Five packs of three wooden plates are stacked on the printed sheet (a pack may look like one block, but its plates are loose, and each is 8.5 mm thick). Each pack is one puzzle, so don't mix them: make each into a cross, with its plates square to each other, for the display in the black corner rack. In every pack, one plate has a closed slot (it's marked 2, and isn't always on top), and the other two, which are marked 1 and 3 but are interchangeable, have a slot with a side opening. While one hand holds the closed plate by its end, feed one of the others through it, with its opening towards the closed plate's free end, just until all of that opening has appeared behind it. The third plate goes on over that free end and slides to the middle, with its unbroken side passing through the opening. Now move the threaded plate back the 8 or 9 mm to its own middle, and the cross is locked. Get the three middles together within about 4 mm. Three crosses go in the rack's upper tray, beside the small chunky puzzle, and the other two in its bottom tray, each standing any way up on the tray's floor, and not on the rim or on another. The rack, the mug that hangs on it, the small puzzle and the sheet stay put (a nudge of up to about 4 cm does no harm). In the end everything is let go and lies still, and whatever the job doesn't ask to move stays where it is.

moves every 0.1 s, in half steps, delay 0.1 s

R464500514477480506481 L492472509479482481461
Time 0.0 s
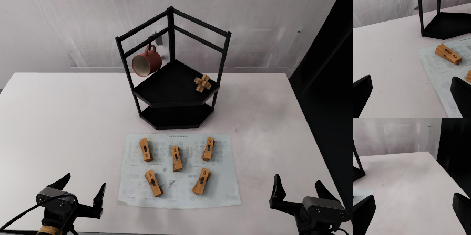C556 R584636291517522596598498483100 L435642293512537592597516480100

R426498526453460511480 L483446515457464463461
R391498538435448509470 L476436527445444450460
R375498542431446505479 L477448530444440447476
R413502530454464502490 L484474523460454463489
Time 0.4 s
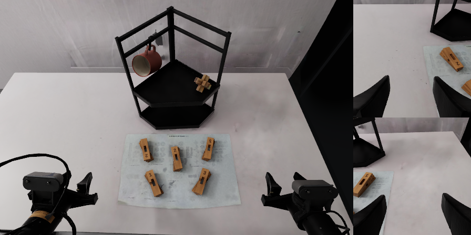C556 R569636296491552585600502509062 L432633296503558581600491503045

R402504532456470496485 L480492522460446470500
R382508540451466490485 L473500528456434472500
R349508553447466485486 L467514533451418476500
R338508558452468481493 L466526535448412483500
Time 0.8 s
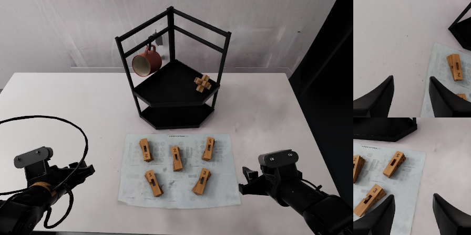C556 R550637303479575563596503528044 L429632301490577562590480540043

R330516555461478483500 L467546530450410499500
R331524553467484482500 L466558528452410510500
R332528549475492483500 L476542517468438512500
R334532546481494485500 L485520507484468509500
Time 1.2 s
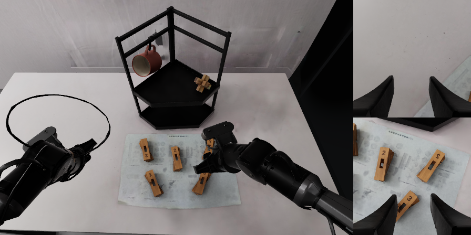C556 R520642313481589542592501539041 L424641306467590527560498580043

R334534543488500486500 L493502500495490504500
R334534543492502490500 L496498499
R337538542497508493500
R339540542501510498500
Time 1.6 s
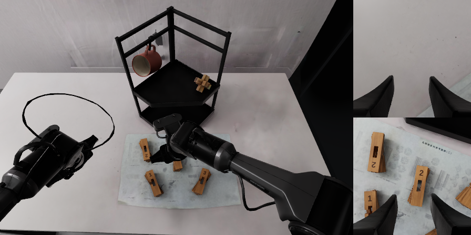C556 R491649320486592536592498539041 L424641306466591525558499582043

R383564528503510499500
R423584517503508499500
R465562508
R483528510
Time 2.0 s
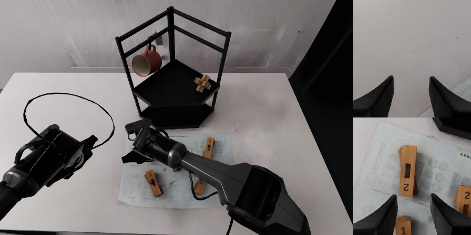C556 R475662322490593536594497535041 L423641306465590524557501582043

R492496509
R492486509505500503500
R493488507505500503500
R493488507
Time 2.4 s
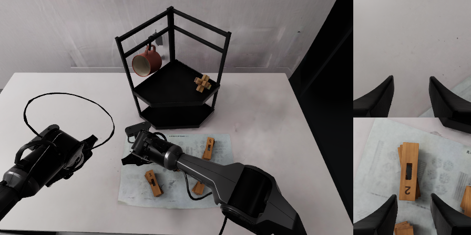C556 R475663323490593537594497534041 L423641306465590524557501582043

R495490504
R496492502
R497494501
R499496502
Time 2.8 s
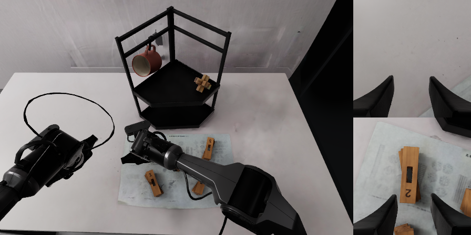C556 R474662324489592538594497534041 L423641306465590524557501582043

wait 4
R496510499500506500500
R491520499500512500500
R490528500500514500500
R494536498499514497500
R497538498498512496500
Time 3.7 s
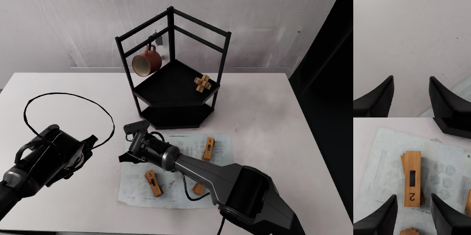C556 R472663324489591540596499528041 L423641306465590524557501582043

R498534499498510496500
R503532499498506496500
R506532499496504495500
R506532499
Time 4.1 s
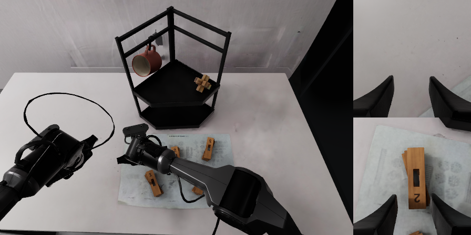C556 R471666324491591541597499525041 L423641306465590524557501582043

R506526499
R506520499
R506516499
R506516499
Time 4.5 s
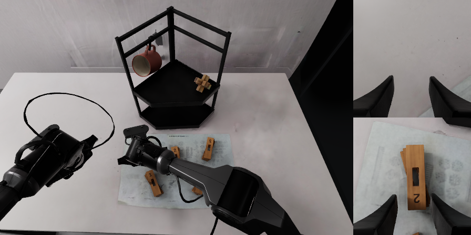C556 R471668324491591540597498524041 L423641306465590524557501582043

R506516499
R506516499
R506516499
R506512499
R503508499
R503504499
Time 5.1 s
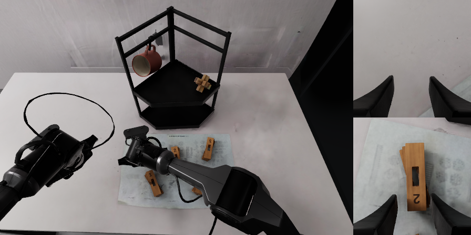C556 R471669324492591540597498524041 L423641306465590524557501582043

R503504499
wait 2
R504504501
R508506503
R506504502
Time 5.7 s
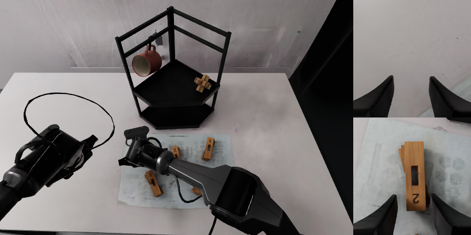C556 R472670323493592539597497524041 L423641306465590524557501582043

R502500504
R499496504
R499494504
R499494504
R499494504
R499496504
R501496503
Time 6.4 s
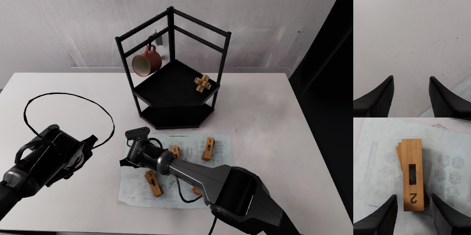C556 R473671323493592539597497524041 L423641306465590524557501582043

R499496502
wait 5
R500494500502498501500
R497492501
R497494501
hold
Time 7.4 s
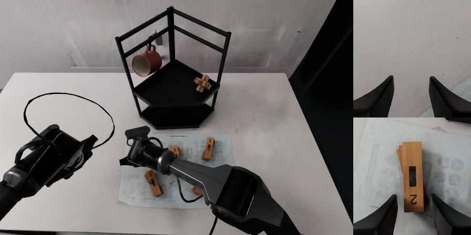C556 R472670324493591540597497524041 L423641306465590524557501582043

hold
hold
R498498499500498500471
R500498500500500500471
R500498500500500500484
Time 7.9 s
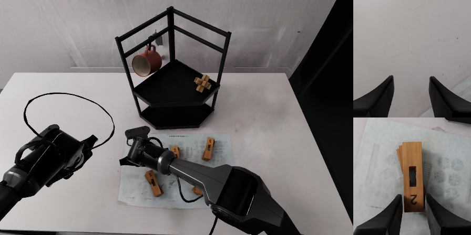C556 R472670324493591540597497524024 L423641306465590524557501582043

R500498500500500500488
R500498500500500500488
R500498500500500500488
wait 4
R506466499496502502490
R511432498493504503490
R549410483469518520490
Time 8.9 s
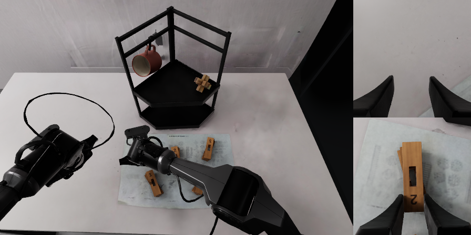C556 R472666324492591539597498525024 L423641306465590524557501582043

R586406467446530536490
R610416454431542550490 L553508539502522504500
R617426447427548556490 L606514579503544507500
R607430441433550561490 L649526594504558508500
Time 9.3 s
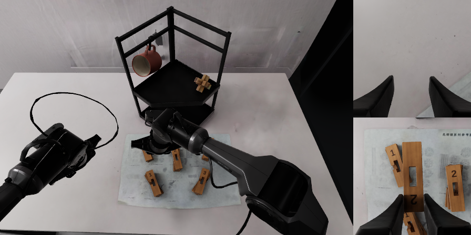C556 R489648320475596515597526499024 L430642311465590526565503576043

R597426441437552566490 L667532589508562506500
R587422446448556571490 L676544566508560503500
R582418452454560573490 L675552549508558503500
R579422460463564574490 L637572527506544502500
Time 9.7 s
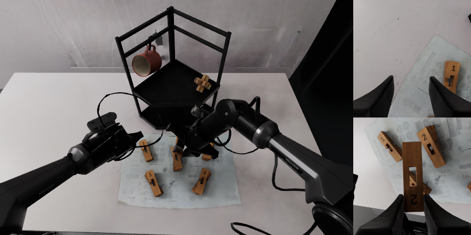C556 R506635311443582501574553459024 L458650323473588540587505548043

R576422468472568575490 L600588514504532501500
R545450480482546551490 L551562507502516497500
R517476493491524528490 L520532502501506498500
R500494500495508511490 L501510498
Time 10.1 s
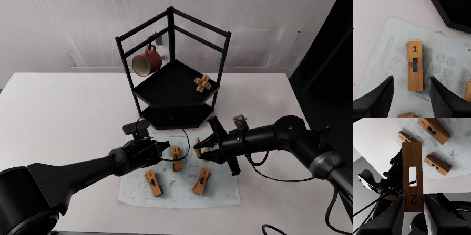C556 R516625307422562514541565436024 L471660325480587545594503535043

R498504499495504507490 L497504498
R500504500495502504490 L495504497
R500504500495502504490 L495504497
R497504501 L495504497
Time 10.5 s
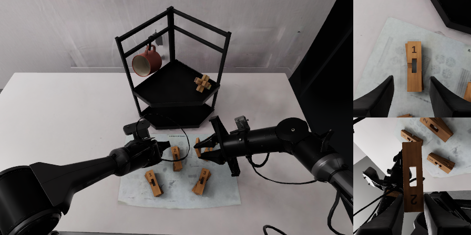C556 R516625307422561514539565435024 L471661325480587545593503536043

R498504499 L497502498
R498504499
R498504499
R500504500
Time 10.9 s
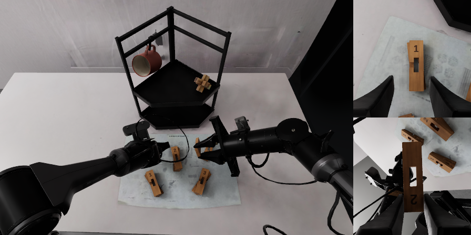C556 R516625307421560514538565434024 L471661325479587545593504536043

hold
hold
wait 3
L507518500
L510534500501498498500
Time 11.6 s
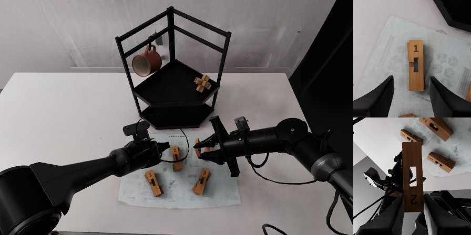C556 R516625307421560513538565434024 L471661325479587545593504536043

L513542499
L511540498
L508534498
L503530499
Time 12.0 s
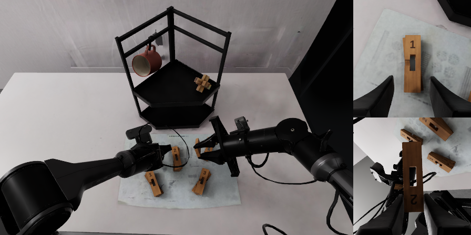C556 R516625307421560513538565434024 L473667325480587545593503537043

L501526498
L501522498
L501518498
L501518498
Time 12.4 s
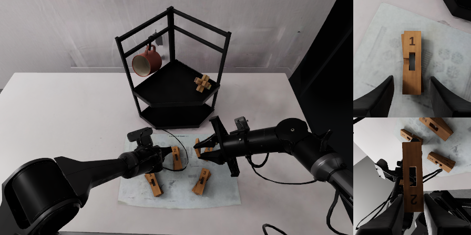C556 R516625307421560513538565434024 L473670325480587545593503537043

L501518498
L499516497
L499512497
L499508497
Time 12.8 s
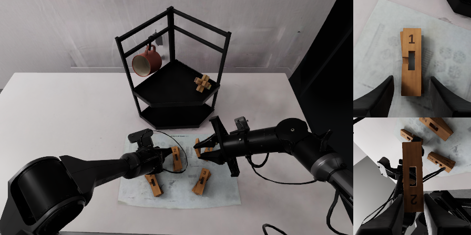C556 R516625307421560513538565434024 L473673325480587545593502537043

L499506497
L499506497
L499504497
L499504497
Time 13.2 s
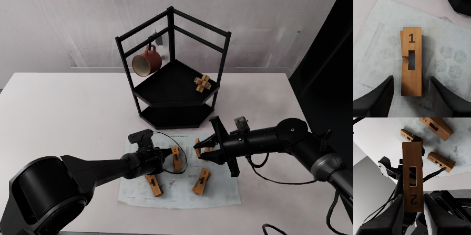C556 R516625307421560513538565434024 L473673325480587545593503537043

hold
hold
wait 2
R497492498526482494490 L499500502498498499469
R493484493552464488490 L500500500498498499469
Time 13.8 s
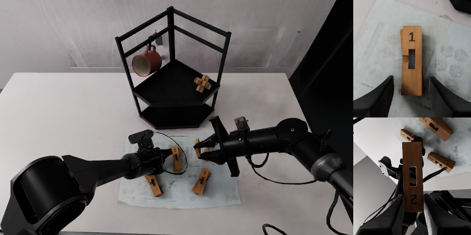C556 R516625307421560513539566436024 L473673325480587545593503537030

R490476493573450483490 L500500500500500500483
R490470493581444481490 L500500500500500500489
R492466494587442480490 L500500500500498500489
R492466494587442480490 L499500502500500500489
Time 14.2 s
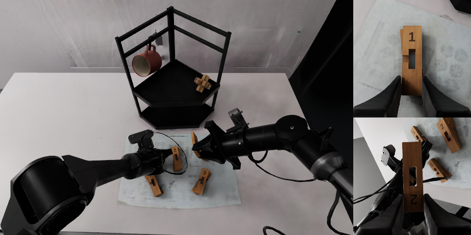C556 R515623307422561514556578472024 L473673325480587545593503537024

R496474495561462486490 L501468503501504498490
R499482497535480492490 L502436504501506498490
R500488500515494496490 L512420501510534490490
R499490502509498497490 L516418501518560481490
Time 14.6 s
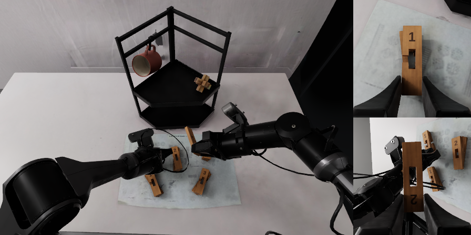C556 R514621306423561515563578507024 L473669324482587546594502533024

R499488502508498498490 L525432493526580477490
R499488502508498498490 L534442487529588476490
R499490502507498497490 L541444483533590477490
R500494500 L544442479536590476490
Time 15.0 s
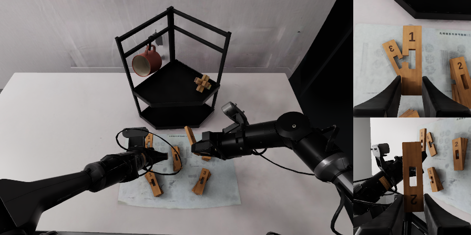C556 R514619306423562516563577510024 L476659322517581556598487488024

L545438470540590477490
L546434462542590475490
L548432453543588474490
L550432445543588474490
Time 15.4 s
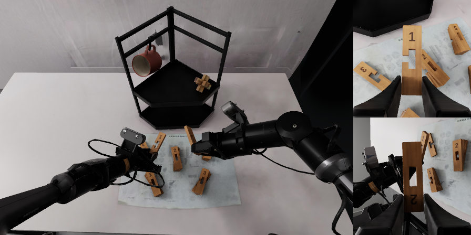C556 R514619306423562516564576511024 L481651318550567555582482446024

L547430440542588471490
L542426439543586466490
L540436453531566473490
L540446467522546479490
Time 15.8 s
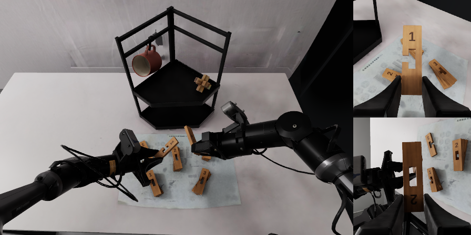C556 R514619306423562516564576511024 L488640309584543534542489410024

L540456489512524489490
L537462499507512493490
L527476499503506495490
L514486500
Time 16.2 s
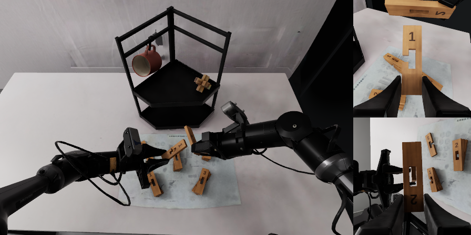C556 R514619306423562516564576511024 L494635308589538527532492406024

L506490502
L504490505
L504490505
L502492504
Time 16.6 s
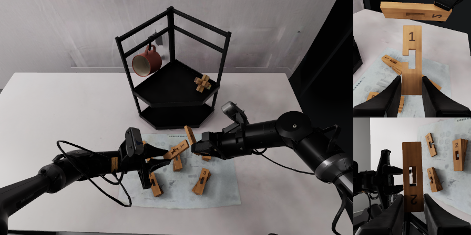C556 R514619306423562516564576511024 L494635308589537526532492406024

L501494503
L502496501
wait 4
L500494500
L498488499499500497490
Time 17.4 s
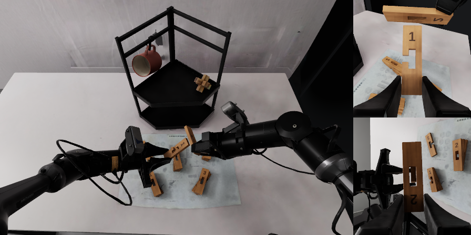C556 R514619306423562516564576511024 L494634308589537527532491406024

L504488501
L510488500
L508490498
L507490500
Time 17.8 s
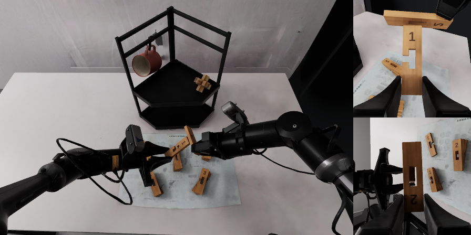C556 R514619306423562516564576511024 L495633308590536526532490406024

L508490503
L506492502
L503494502
L500496500
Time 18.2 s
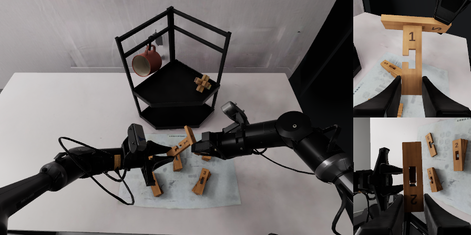C556 R514619306423562516564576511024 L496632309590536526532490406024

L499496502
L499494502
L499494502
L500496500
hold
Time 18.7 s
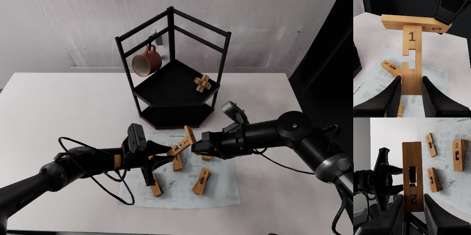C556 R514619306423562516564576511024 L496632309589536527532490406024

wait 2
L503498499
L506498502
L507498500
L507498497
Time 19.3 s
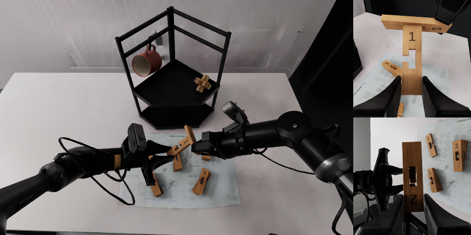C556 R514619307423562517564576511024 L497632309589536527533491406024

L508498491
L510496485
L509496484
L507498486
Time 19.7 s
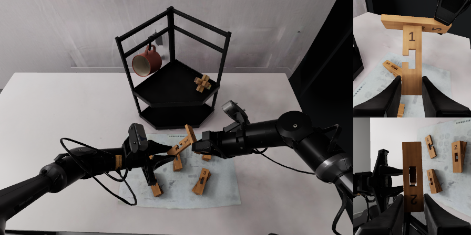C556 R515619307424562517564576511024 L497632309588537529534491406024

L506498487
L506498487
L506498487
L506498487
L506500487
L507498490
L506498492
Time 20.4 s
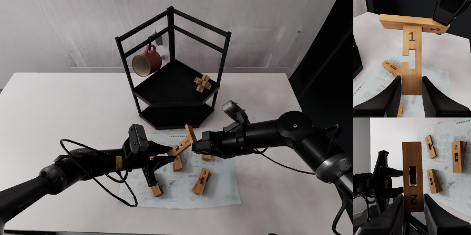C556 R515619307424562517564576511024 L497632308589537529534490407024

L505498493
hold
R501500506
R501500506 L499504502
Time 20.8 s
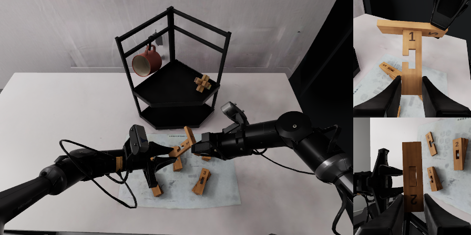C556 R514619306423562516564576511024 L498631308589535527532491406024

R501500506 L499504502
R501500506
R502500504
R501500503
R501500503
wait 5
L499498504502502501490
L500494510503504502490
L499492512503506502490
L503490509
L510488507
L511486505
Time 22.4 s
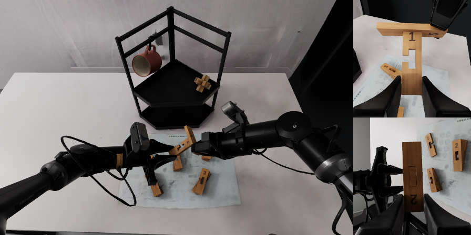C556 R514619306423562516564576511024 L498630309590536525530493405024

L513486506
L513486506
L513486506
L514486505
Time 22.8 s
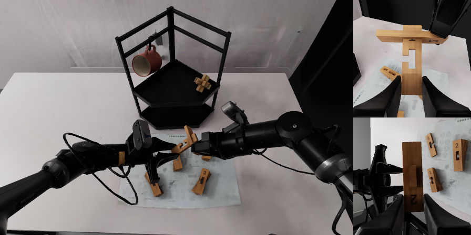C556 R514619306423562516564576511024 L500628310590536525529494405024

L514486505
L512486504
L512486504
L513486502
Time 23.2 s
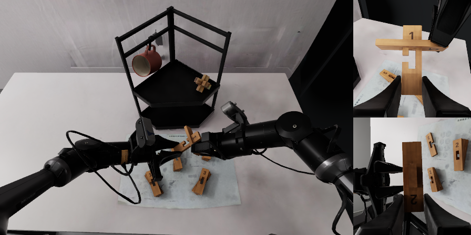C556 R514619306423562516564576511024 L502627310590536525529493405024

L513486502
L513486502
L512484504
L512486504
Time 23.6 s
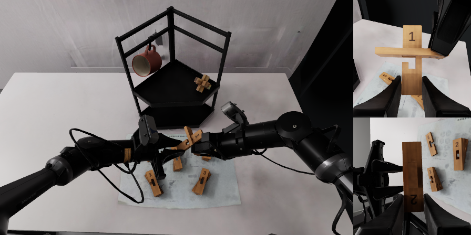C556 R514619306423562516564576511024 L504625311590536525529493405024

L513486506
L513486509500500500490
L513486509
L511488508
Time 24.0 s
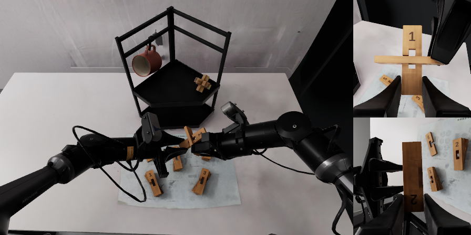C556 R514619306423562516564576511024 L506623311590536524528495404024

L505492506
L504496505
L502498504
L502496504
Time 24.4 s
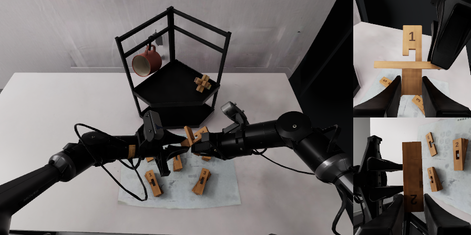C556 R514619306423562516564576511024 L507623312590536524528495404024

L502498504
L501498503
hold
hold
L496502502
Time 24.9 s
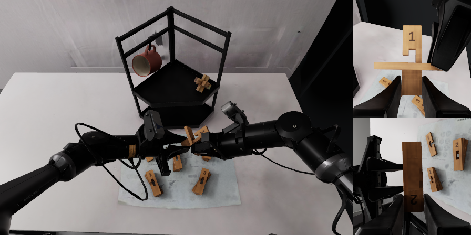C556 R514619306423562516564576511024 L507623312590536524528494404024

L494502501
L494502501
L494504501
L494502501
L494502501
L494502501
L497502501
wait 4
L498504499
L497504498
L498504499
hold
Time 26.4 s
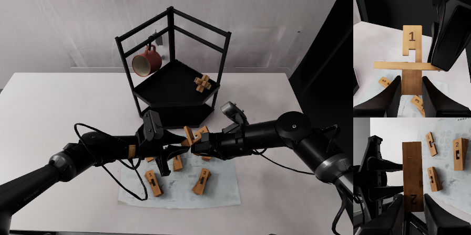C556 R514619306423562516564576511024 L507623312590536524529493404024

hold
hold
L497502501502500501517
L499502502502500501517
L500500500502500501512
